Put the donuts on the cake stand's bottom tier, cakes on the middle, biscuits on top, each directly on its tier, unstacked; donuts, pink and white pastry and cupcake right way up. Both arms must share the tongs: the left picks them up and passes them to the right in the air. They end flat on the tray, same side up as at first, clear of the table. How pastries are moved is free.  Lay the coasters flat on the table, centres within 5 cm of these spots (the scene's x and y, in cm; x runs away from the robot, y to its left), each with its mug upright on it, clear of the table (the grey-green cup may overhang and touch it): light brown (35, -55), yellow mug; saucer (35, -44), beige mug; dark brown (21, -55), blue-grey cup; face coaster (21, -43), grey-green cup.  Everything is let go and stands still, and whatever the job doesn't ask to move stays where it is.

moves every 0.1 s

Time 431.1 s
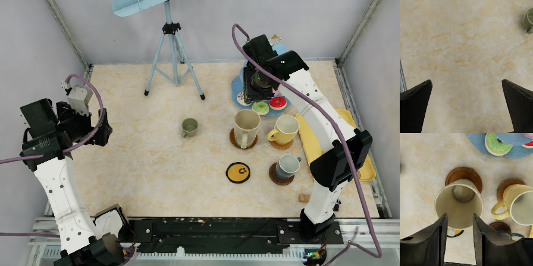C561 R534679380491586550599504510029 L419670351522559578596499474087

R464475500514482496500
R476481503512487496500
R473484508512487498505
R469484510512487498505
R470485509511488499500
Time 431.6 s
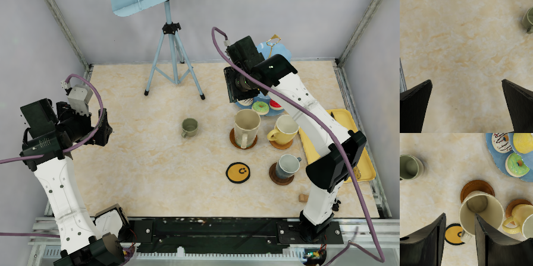C561 R521675381481580556596503528033 L419670351522559578596499474087

R464490509511486499505
R462494509510486500505
R471494508508489500500
R468502508506487500505
R466507508506485500505
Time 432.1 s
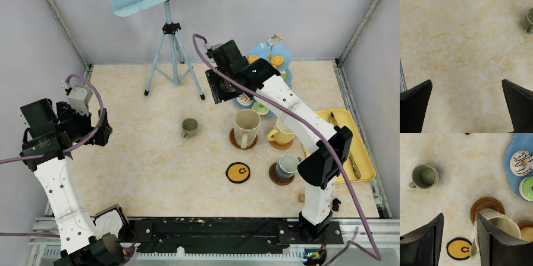C561 R509677384473577558591501541041 L419670351522559578596499474087

R465508508506484501500
R462515508504482500500
R463523508502481499500
R468525507501482498500
R469524506500482498500
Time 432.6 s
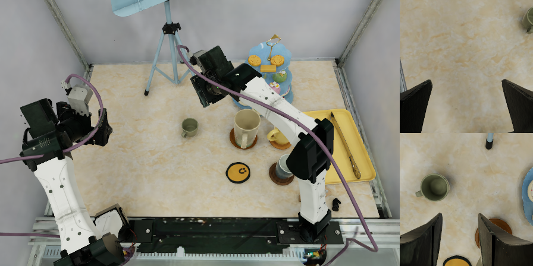C561 R497688389464576553583500556042 L419670351522559578596499474087

R470519504501482499500
R471513504502483500500
R472511503502484501500
R476508502502486501500
R478506502503488501500
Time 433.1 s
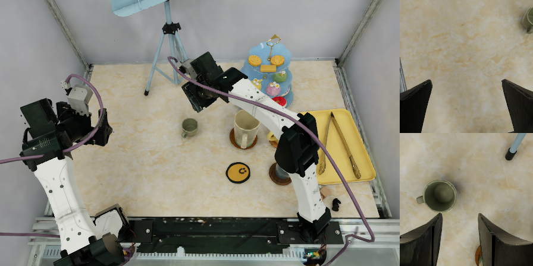C561 R490698391457578545574501568042 L419670351522559578596499474087

R481506501503489501500
R482506501503490500500
R483508500502491500500
R484511500502492500500
R487512499502493501500
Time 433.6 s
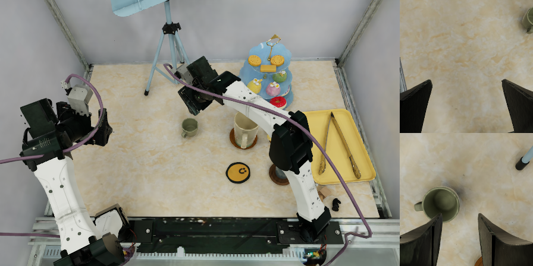C561 R486705392454579542568501573042 L419670351522559578596499474087

R489511498502494501500
R492509496502495500500
R494511495501496499500
R495511495501496499500
R496510494500496499500
